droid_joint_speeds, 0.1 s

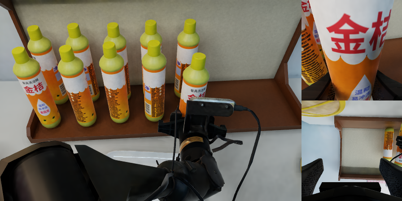R joints 0 4 2 -5 15 3, 184 -292 159, 96 1 -27, -2 100 -3, 99. L joints -58 128 -78 -75 -53 46, 414 -56 96, 95 -5 -31, -7 -100 -6, 42. Camera 22 32 550, 69 0 -72, -1 -100 -1

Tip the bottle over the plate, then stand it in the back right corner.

[0.32, 0.95, -0.49, -0.15, -0.93, -0.06, 0.00, 0.10, -0.61, 1.10, 1.33, 0.24, -0.94, 1.00]
